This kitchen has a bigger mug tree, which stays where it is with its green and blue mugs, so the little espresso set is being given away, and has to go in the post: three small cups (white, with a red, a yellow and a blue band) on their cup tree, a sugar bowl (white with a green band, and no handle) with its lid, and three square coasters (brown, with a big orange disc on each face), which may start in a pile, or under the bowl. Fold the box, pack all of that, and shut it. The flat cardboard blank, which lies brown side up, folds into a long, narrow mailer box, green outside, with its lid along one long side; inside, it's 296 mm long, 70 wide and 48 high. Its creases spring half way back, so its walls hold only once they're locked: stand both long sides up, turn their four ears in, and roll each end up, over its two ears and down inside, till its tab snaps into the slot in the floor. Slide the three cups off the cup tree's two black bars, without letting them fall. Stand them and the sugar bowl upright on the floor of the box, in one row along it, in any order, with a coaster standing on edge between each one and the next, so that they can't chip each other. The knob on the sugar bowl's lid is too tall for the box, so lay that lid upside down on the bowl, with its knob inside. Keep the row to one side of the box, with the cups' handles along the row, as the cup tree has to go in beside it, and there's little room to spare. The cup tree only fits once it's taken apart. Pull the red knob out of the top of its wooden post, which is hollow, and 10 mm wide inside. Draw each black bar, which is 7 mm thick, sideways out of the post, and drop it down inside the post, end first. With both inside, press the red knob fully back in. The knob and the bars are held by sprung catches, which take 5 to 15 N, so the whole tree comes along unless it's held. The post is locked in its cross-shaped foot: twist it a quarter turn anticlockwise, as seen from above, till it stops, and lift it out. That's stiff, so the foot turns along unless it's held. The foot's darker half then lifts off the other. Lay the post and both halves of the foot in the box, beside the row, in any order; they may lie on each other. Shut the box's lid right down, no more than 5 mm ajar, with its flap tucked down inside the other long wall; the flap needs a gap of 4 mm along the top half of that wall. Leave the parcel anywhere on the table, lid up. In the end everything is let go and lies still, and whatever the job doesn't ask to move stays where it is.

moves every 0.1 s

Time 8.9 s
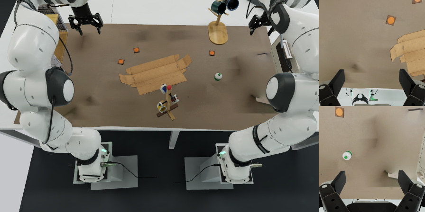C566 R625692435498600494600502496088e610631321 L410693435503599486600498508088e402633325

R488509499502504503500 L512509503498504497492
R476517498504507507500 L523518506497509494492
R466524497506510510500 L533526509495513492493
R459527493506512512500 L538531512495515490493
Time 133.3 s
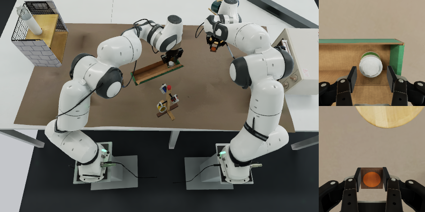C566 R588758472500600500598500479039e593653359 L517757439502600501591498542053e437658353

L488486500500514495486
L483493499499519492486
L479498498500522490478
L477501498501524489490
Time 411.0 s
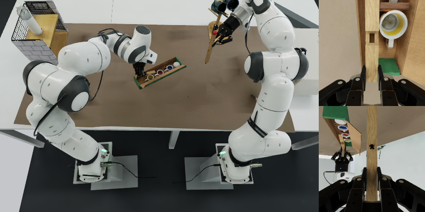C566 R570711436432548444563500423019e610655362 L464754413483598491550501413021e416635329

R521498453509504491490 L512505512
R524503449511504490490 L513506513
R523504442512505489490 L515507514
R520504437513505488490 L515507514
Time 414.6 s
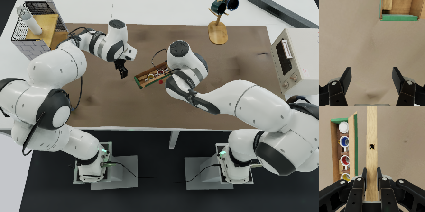C566 R518723396505595531549524416019e590632286 L438741409486599493551501414070e404630310

R485506518505503497490 L472492484503501492510
R495503511503502499490 L471491483503501492510
R501501508503502499490 L467490482504502491509
R503501505503502498490 L463489481504502491505
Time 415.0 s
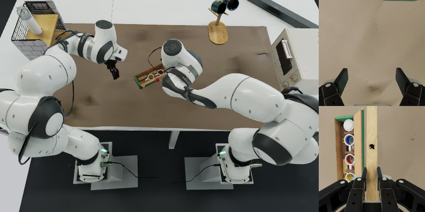C566 R515724398505595531549525416019e589631292 L428738405488599494551501414080e400630302

R504501504503501498490 L461488480504502491505
R503502503503501498490 L464489480504502491505
R502501502 L476492483504502492500
R502501501 L481494485503502493500
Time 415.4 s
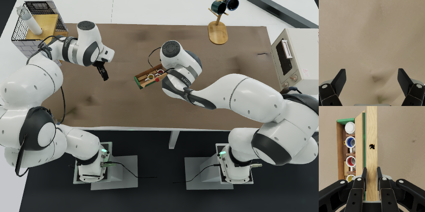C566 R515724399507594533548526416019e588631292 L416734402492600496552501414084e396630292

R502501500 L484496486503502494500
R502500500 L485496488502502494500
R502500500 L486497489502502494500
R502500500 L488497490502502495500
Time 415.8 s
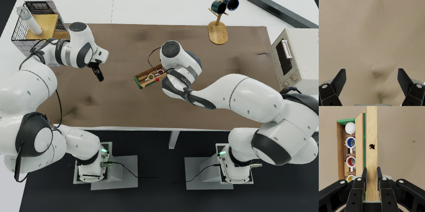C566 R515724399507594533548526416019e588631292 L411733400495600498552501415084e394631288

R502500500 L490497490502502495500
R502500499 L492497490502503496500
R502500499 L492497490502503496500
R502500499 L491498491502503496500
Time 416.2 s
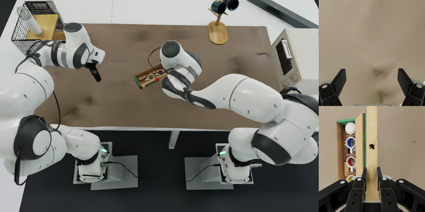C566 R515724399507594533548526416019e588631292 L409732399496600498552501415084e393632285

R502500499 L491498491502503496500
L494499492501503497500
L496499493501503497500
L499500494501503497500
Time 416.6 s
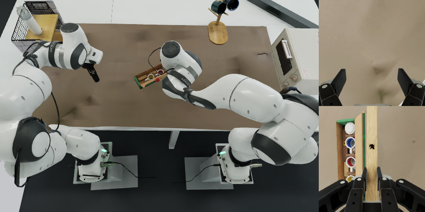C566 R515725399507594533548526416019e588631292 L407732398497600499552500415084e393632284

L499500495501503497500
L499500495501502497500
L499500495501502497500
L500500495501502497500
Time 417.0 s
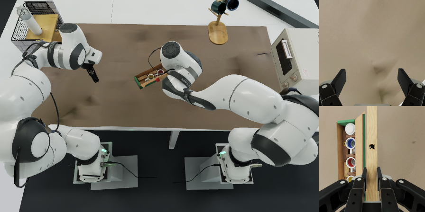C566 R515724399508594534548526416019e588631292 L406732397498600498551500414084e393632283

L502500496
L504500498
L505500500
L505500501
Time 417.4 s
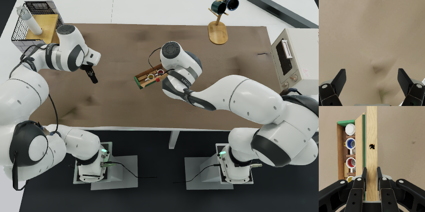C566 R516724399508594534548526416019e588631291 L406732396499600499550500413084e391633281

L503501502
L502501503
L501501503
L501501503
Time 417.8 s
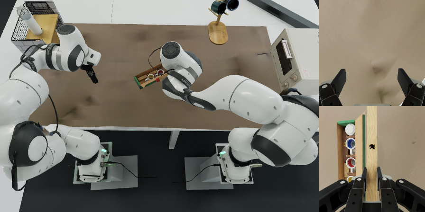C566 R516724399508594534548526416019e588631291 L407731396499600499550500413084e391633281

L501501503
L501501502
L500501502
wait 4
R491491507498500500490
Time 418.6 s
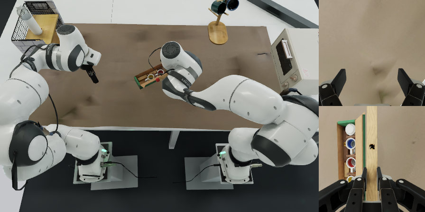C566 R516724399508594534548526416019e588631292 L407732396500600500550500413084e391633281

R482481514496500499490
R474473521494500497490
R467472529492500496490
R461475536491500497490
